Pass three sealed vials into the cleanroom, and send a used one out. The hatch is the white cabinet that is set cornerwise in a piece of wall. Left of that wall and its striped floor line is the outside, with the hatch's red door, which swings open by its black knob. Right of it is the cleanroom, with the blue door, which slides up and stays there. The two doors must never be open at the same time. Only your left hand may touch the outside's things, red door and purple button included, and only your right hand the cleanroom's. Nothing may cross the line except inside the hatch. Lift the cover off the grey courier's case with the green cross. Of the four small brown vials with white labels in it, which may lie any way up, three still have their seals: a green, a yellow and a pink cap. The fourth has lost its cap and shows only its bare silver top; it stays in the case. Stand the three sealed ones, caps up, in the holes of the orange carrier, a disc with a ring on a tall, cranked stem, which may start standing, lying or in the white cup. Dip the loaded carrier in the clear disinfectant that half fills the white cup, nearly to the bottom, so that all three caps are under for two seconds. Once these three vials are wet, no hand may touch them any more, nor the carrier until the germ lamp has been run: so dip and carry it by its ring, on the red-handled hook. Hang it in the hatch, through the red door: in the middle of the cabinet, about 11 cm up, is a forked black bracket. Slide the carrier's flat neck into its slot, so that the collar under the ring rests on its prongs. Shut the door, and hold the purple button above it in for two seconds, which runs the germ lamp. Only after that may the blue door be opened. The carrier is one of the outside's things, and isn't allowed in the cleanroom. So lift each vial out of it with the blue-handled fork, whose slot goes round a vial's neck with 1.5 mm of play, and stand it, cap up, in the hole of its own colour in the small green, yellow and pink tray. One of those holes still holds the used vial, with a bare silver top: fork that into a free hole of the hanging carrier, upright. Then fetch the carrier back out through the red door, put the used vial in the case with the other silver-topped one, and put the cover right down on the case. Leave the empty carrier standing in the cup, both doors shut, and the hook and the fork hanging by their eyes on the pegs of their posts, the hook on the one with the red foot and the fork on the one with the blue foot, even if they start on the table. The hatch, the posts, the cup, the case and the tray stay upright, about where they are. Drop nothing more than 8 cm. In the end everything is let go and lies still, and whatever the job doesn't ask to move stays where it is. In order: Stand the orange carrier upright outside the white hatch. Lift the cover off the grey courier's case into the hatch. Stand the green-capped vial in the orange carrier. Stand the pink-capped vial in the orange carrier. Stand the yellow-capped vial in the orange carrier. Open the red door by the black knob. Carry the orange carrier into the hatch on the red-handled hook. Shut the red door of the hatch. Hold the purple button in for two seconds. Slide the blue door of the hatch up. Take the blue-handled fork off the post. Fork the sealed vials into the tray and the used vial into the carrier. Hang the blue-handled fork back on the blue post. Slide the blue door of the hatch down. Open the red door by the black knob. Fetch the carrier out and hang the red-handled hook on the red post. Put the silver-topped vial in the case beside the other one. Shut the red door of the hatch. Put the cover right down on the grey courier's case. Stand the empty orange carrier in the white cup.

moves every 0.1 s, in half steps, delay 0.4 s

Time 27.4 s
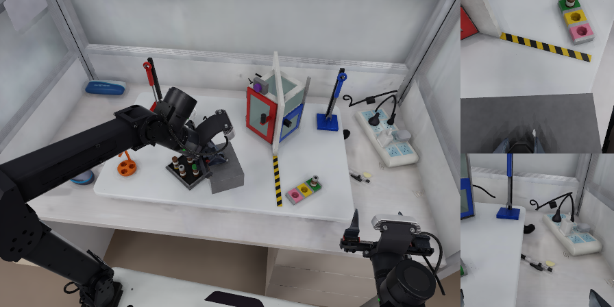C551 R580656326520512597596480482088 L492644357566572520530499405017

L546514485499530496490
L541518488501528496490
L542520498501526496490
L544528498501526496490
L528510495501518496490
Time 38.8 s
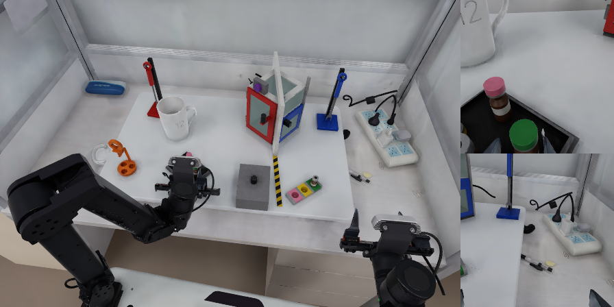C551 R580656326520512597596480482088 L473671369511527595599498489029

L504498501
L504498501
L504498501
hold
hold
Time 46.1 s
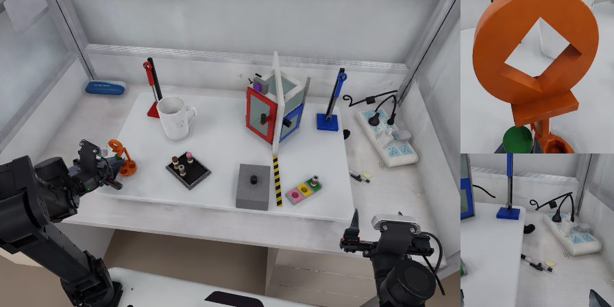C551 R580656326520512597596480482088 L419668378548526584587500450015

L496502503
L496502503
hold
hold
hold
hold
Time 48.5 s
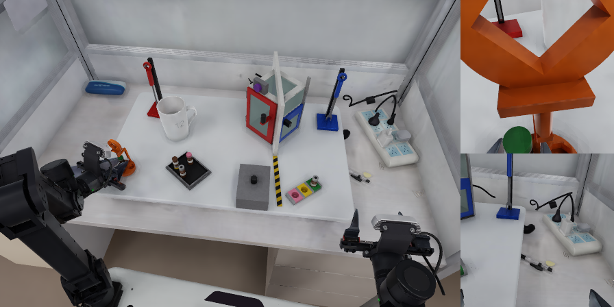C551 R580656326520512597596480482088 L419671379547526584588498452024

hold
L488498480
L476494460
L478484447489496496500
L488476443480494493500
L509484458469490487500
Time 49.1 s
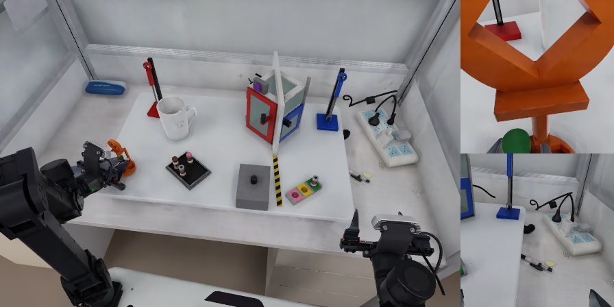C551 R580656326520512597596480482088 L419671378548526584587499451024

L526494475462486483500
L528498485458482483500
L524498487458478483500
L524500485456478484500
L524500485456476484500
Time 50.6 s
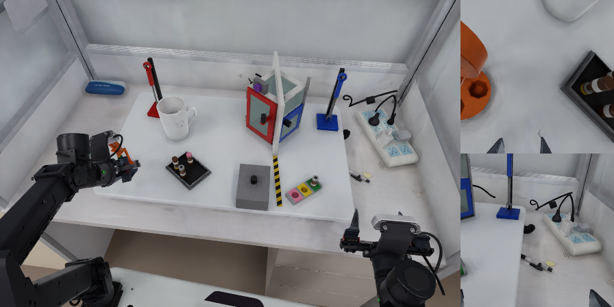C551 R580656326520512597596480482088 L433659363529572563592462501024

L530498499477460520500
L529500503482460526500
L530500511489460530500
L529500515494460534500
L530500519503462536500
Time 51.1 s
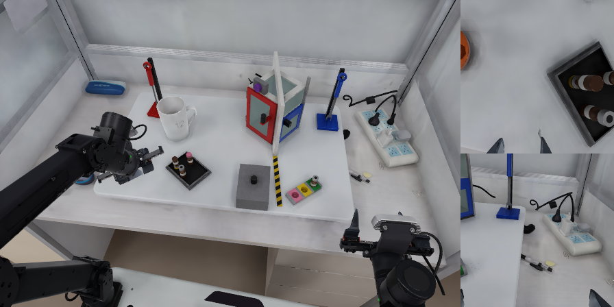C551 R580656326520512597596480482088 L445657362507589545591476533024

L530500519509464537500
L532498521519470537500
L533494522527474536500
L529492523534480532500
L525490524538486530500
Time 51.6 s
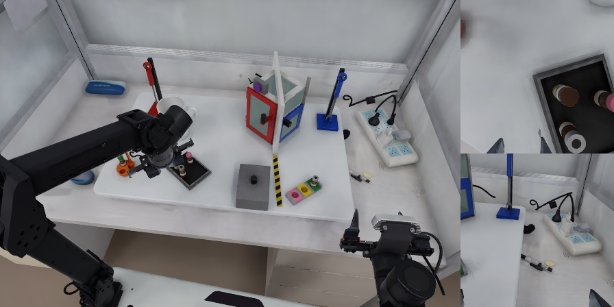C551 R580656326520512597596480482088 L456659366479590539584497554024

L509488517528490521500
L509486517528492517500
L511484518528494519500
L515488516528496519500
L504486511519498515500
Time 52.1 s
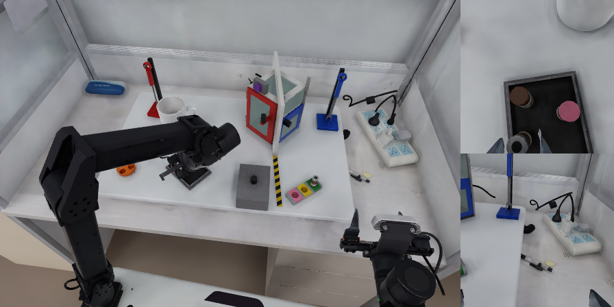C551 R580656326520512597596480482088 L466661371455574550576503564024

L500484510517498513500
L502484512519498513500
L506488509519498515500
L504486509519498515500
L504484509519498515500
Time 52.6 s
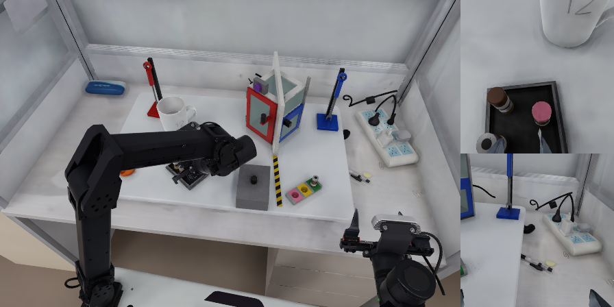C551 R580656326520512597596480482088 L470661374447561559574499567024

L504484509517500513500
L499486506512500510500
L495484505510500508500
L493484505508500509500
L494486503505500507500
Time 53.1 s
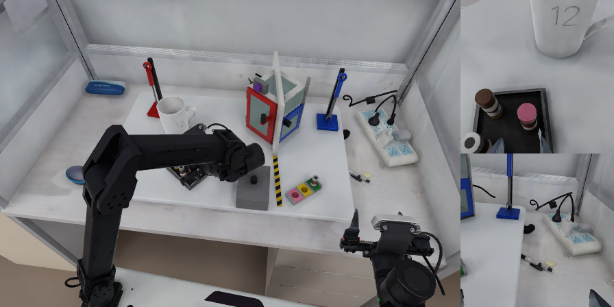C551 R580656326520512597596480482088 L473662376443552564574498568024

L494486503505502507500
L494486503505502507500
L494490503503502506500
L496494501
L498496500
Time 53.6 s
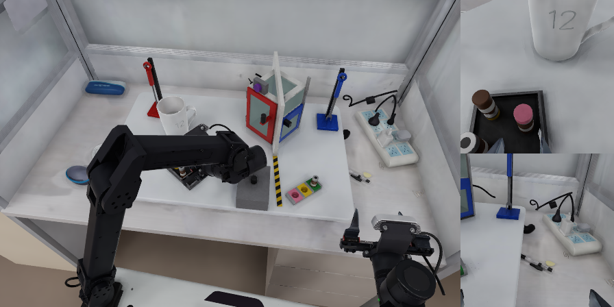C551 R580656326520512597596480482088 L473662376442549565573497568024

L498496500
hold
hold
hold
hold
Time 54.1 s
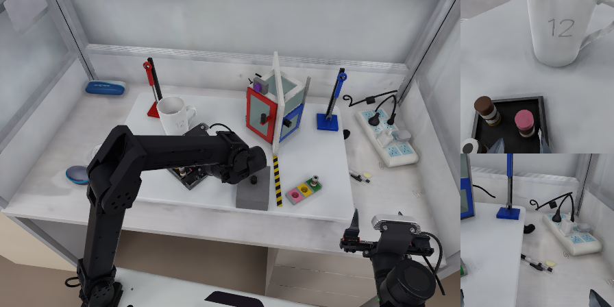C551 R580656326520512597596480482088 L473661377441547566574497567024

hold
L492512510
L485522517
L487522517502500500500
L491518516
L497514515
L496514513
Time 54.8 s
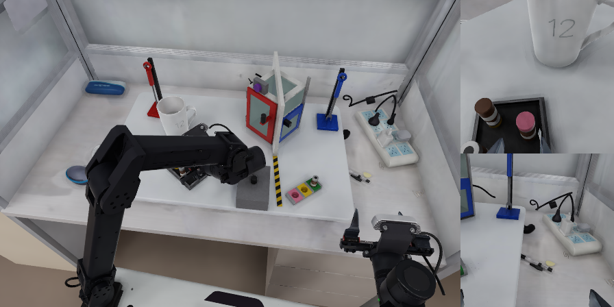C551 R580656326520512597596480482088 L472662377441547566574498567024

L498512511
L498512509
L496512509
L496512509
L498510509
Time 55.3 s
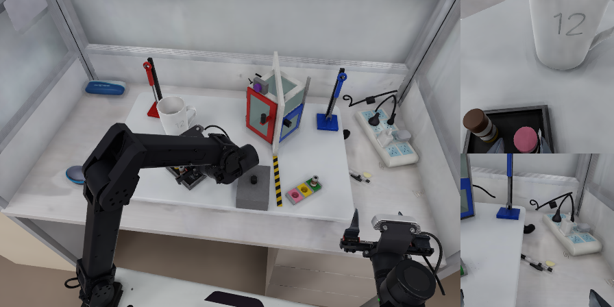C551 R580656326520512597596480482088 L469666380441546566574498567024

L499506506
L501504504
L503502504
L502502502
hold
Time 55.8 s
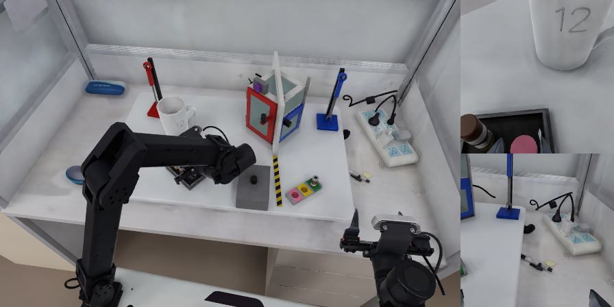C551 R580656326520512597596480482088 L467668382441546566574498567024

hold
L500502502500500502476
L500502502500500502476
L500502500500500500486
L500502500498500500486
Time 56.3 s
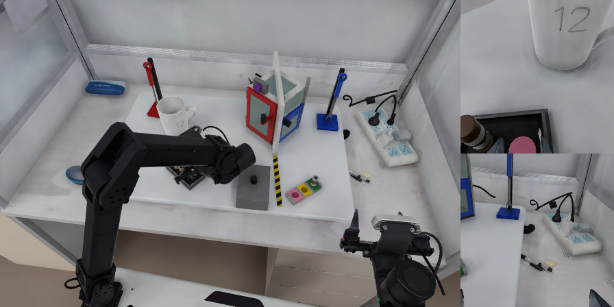C551 R580656326520512597596480482088 L468668382441546566574498567024

L502502500498500500486
hold
hold
hold
hold
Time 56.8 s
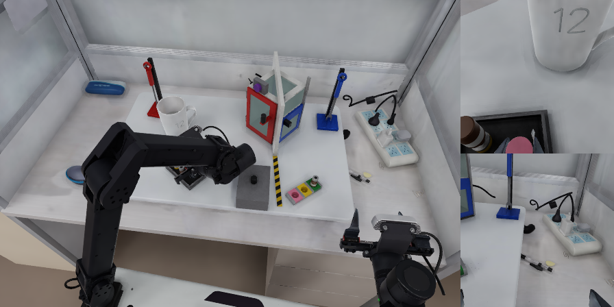C551 R580656326520512597596480482088 L467668382441546567574498567015

L491474504500498498490
L481446508
L451428521502494500490
L427428534502490502490
L418460517500488502490
L422484496500490502490
L436498485500494502490
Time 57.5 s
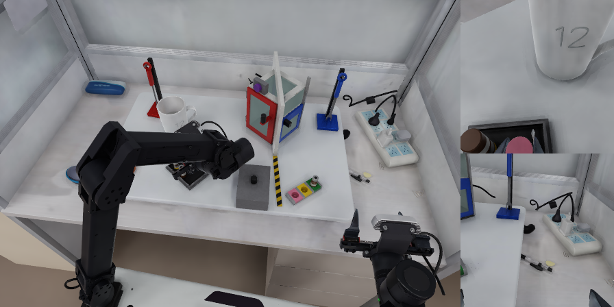C551 R580656326520512597596480482088 L465663383441547566573498568015

L441510480502494500490
L446520473502492498490
L452524470502492498490
L470516481
L475512486
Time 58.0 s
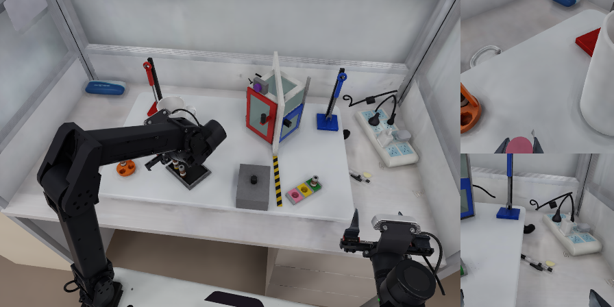C551 R580656326520512597596480482088 L445657384434546559567499575015

L477512486504496497490
L477512484
L481510487
L484506491504498499490
L487504494
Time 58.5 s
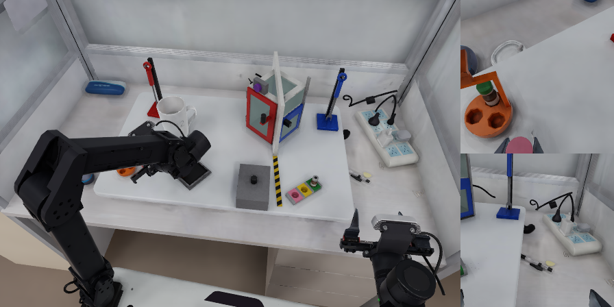C551 R580656326520512597596480482088 L437662378432546557564500577015

L489504494502498500490
L489502494
L488504492502498500490
L489504494
L493500497
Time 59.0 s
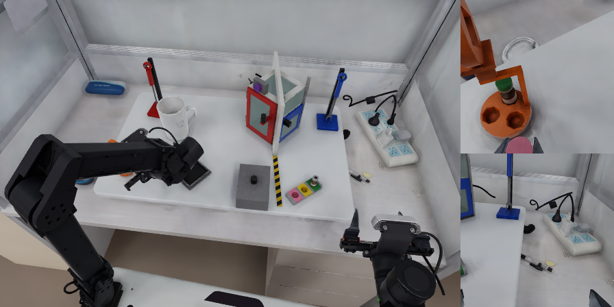C551 R580656326520512597596480482088 L433664375431546556562500578015

L496498501
hold
hold
hold
hold
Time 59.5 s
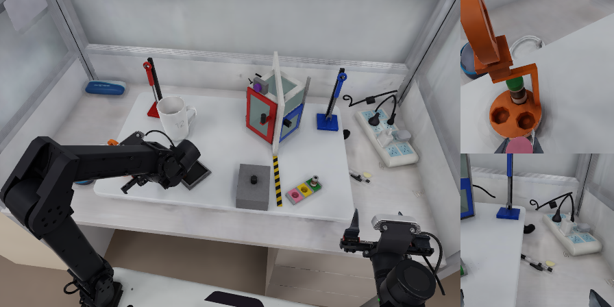C551 R580656326520512597596480482088 L431665374430546555562500579015

hold
hold
hold
L489498508
L479498516
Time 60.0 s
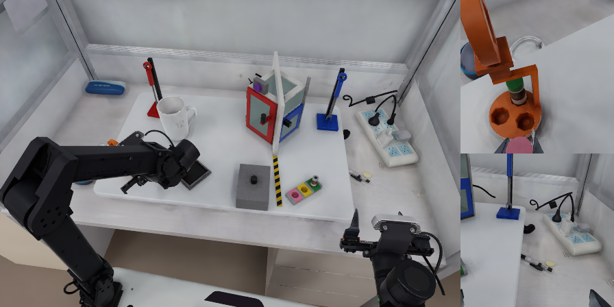C551 R580656326520512597596480482088 L431665374430546555562499579015

L479500518
L486502515502500500490
L492504512
L490504510
L490502510
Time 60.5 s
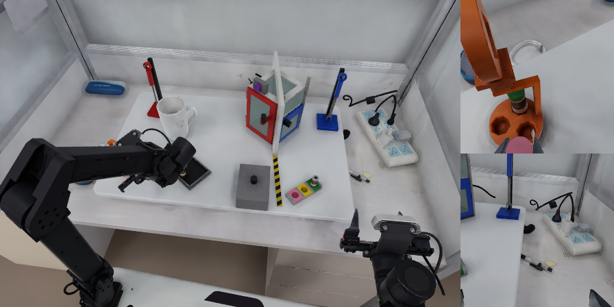C551 R580656326520512597596480482088 L427665376430545555561499579015

L492502512
L492504512
L496504509
L499502504
hold
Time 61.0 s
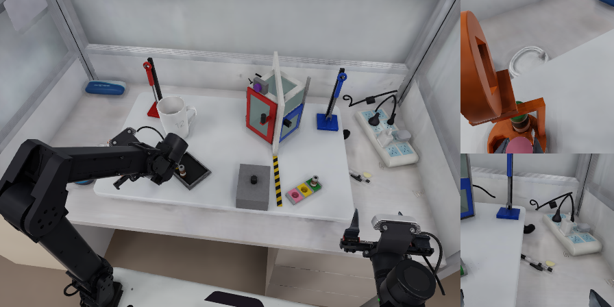C551 R580656326520512597596480482088 L425665378429545555561499579015

hold
L502502502
hold
hold
hold
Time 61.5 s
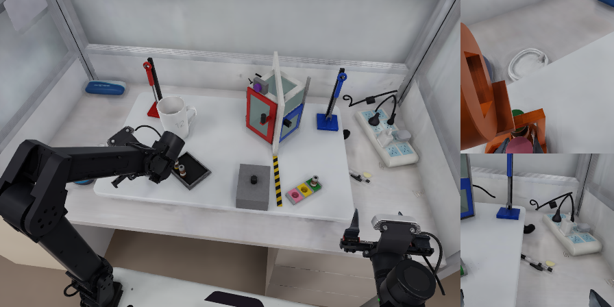C551 R580656326520512597596480482088 L424666379430545555561499579015

hold
L500502500
L502504500
L500510500
L500514502
L502516502
L502516500
L500512500
L500506500
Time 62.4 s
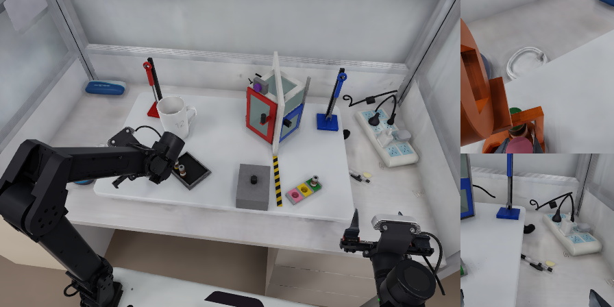C551 R580656326520512597596480482088 L424667379430545555561498579015

hold
hold
hold
L500502500498500500514
L500502500498500500510
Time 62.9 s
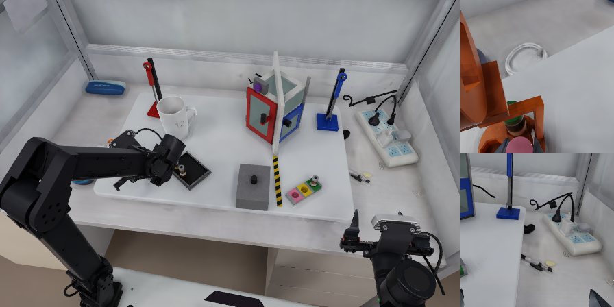C551 R580656326520512597596480482088 L424669379430545555561498579015

L500502500500500500507
hold
hold
hold
hold
hold
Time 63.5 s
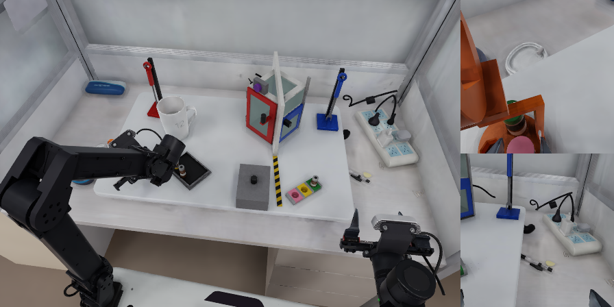C551 R580656326520512597596480482088 L424669379430545555561498579024

L520496486
L535492471
L545478457499494492500
L544468451501486486500
L531476456502478475500
L516490463498474466500
L509494470499472462500
L511492474499474462500
L514492475499474464500
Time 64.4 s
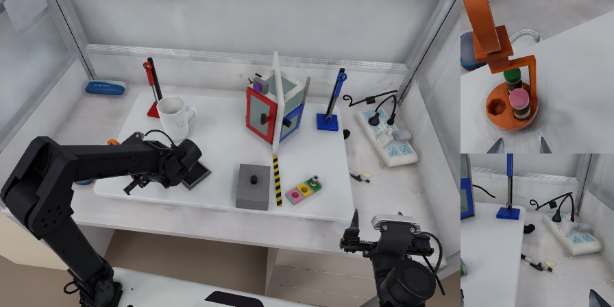C551 R580656326520512597596480482088 L434665372432550554559494580024

L514494475499474464500
L514494479499474464500
L515492483499474462500
L516492487499474462500
L517492491499474462500
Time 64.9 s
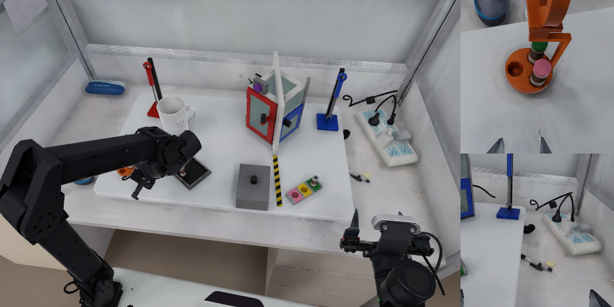C551 R580656326520512597596480482088 L438663367441571539535479591024

L517492495499476462500
L518492497499476462500
L521492502499476462500
L521492506501474461500
L522490510501474461500
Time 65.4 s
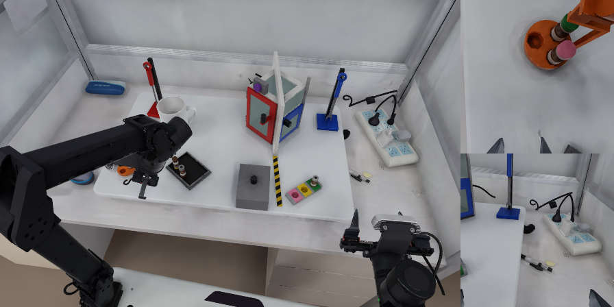C551 R580656326520512597596480482088 L441661366456585529512473596024

L523490514501474461500
L525490516501476459500
L525490516501476459500
L526490518501476459500
L526488518501476461500
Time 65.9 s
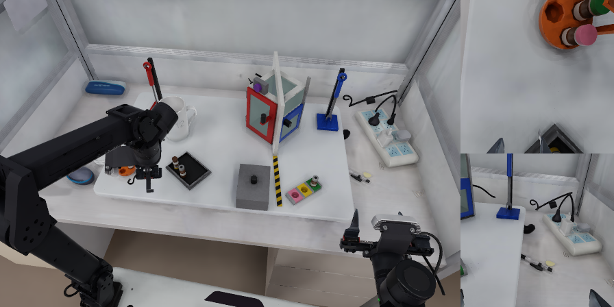C551 R580656326520512597596480482088 L444659368478595523484473595024

L528488519501476459500
L528486519503474459500
L526486518501476461500
L521490512500480467500
L518492511501484471500
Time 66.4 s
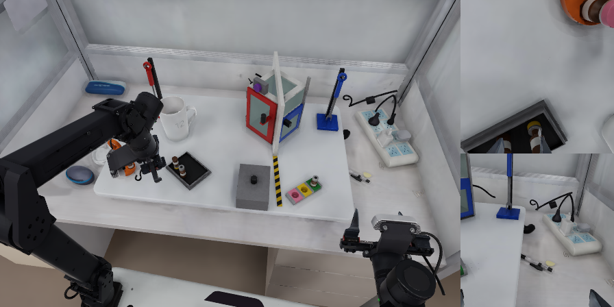C551 R580656326520512597596480482088 L448658372502598521460482590024

L518492509501484473500
L518490511501484473500
L518490511499486474500
L516490507500490480500
L511492504500494488500
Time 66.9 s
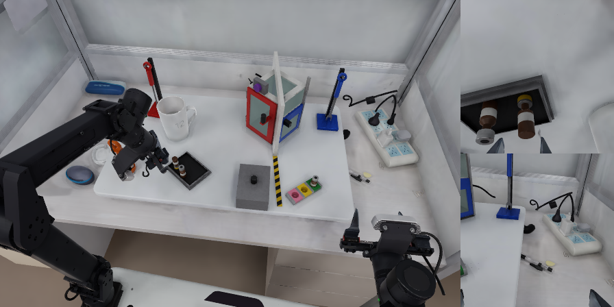C551 R580656326520512597596480482088 L451657376523594524441494580024

L508494501501498494500
L506494499
L504494499
L504494499
L504496499
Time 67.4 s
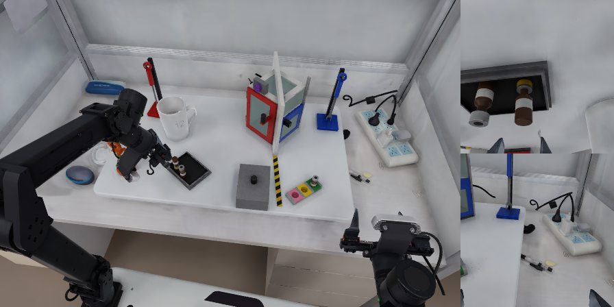C551 R580656326520512597596480482088 L452656378531591526435500576024

L502496500
hold
hold
hold
L505516505
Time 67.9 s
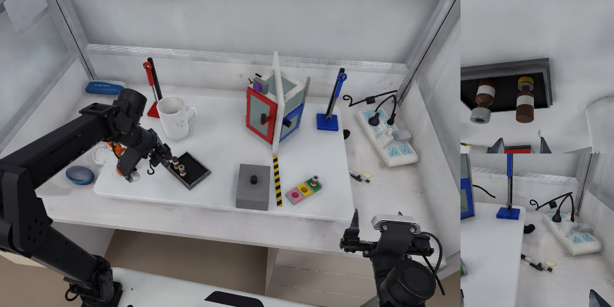C551 R580656326520512597596480482088 L453656377533591527435501576024

L510530508500498498500
L512532508
L509528506
L508524509
L505524507
L505518503
L503518504
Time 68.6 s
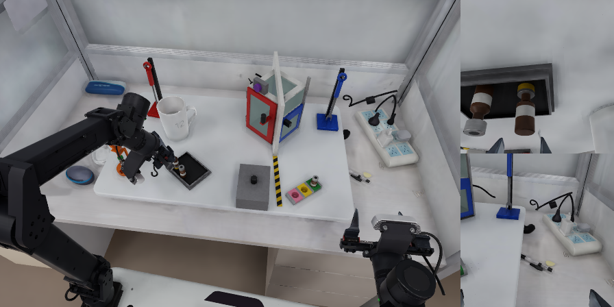C551 R580656326520512597596480482088 L454659378533590527434502576024

L503520504
L503520504
L503518504
L500514502
L498510500
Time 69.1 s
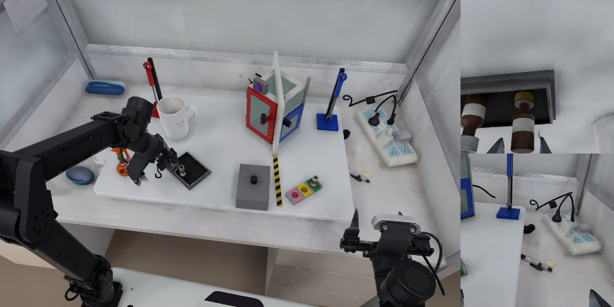C551 R580656326520512597596480482088 L456663380534590527434502576024

L498506500
L498506500
L498506498
L500504498
hold
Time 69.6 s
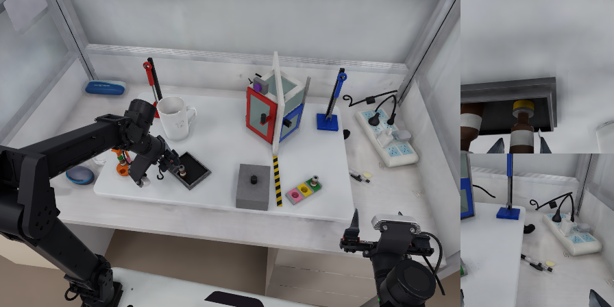C551 R580656326520512597596480482088 L456665380534590527434502576024

hold
hold
L500502500500500500476
L500502500500500500476
L500500500500500500485
L500500500500500500485
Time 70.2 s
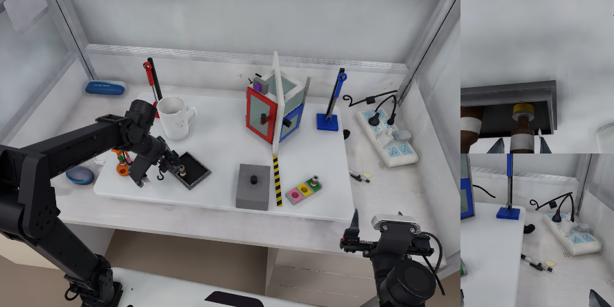C551 R580656326520512597596480482088 L456666380533590527434502575024

L500500500500500500485
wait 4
L504472497503506504490
L505444495507512507490
L513436492515522514490
L514446489520528519490
L516456485520532523490
L514454489522532522490
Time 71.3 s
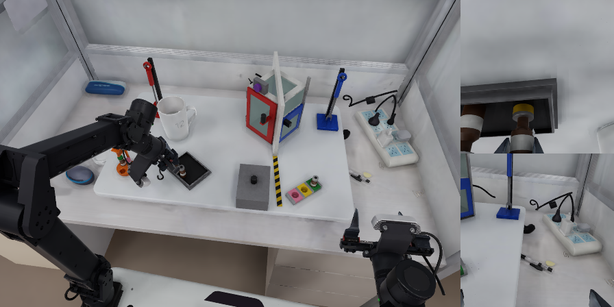C551 R580656326520512597596480482088 L456664380533591527435501576015

L515450491524532522490
L514452489523532524490
L514452489523532524490
L514452489523532524490
L512450490523530524490
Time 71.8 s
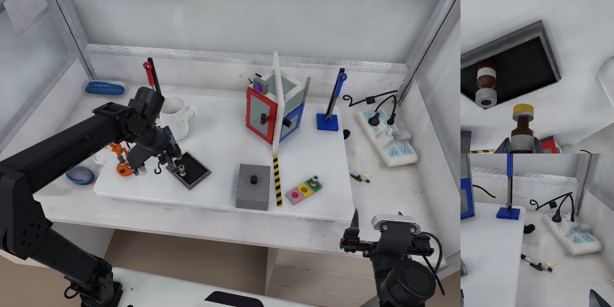C551 R580656326520512597596480482088 L462651377526590535458478588015

L512450490523530526490
L513450492523530526490
L513450492523530526490
L512452490523530526490
L514454489523530528490
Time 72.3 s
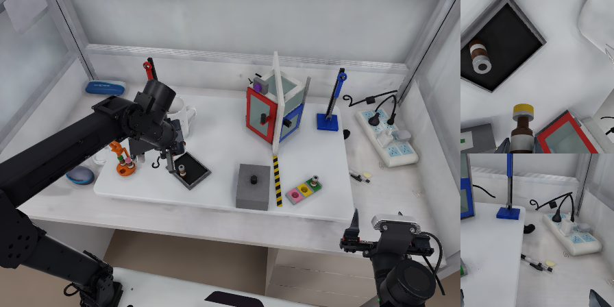C551 R580656326520512597596480482088 L468640374520588544486458590015

L518458489523530528490
L518462489523528528490
L522470486522528529490
L526474487522528529490
L528488487522526531490
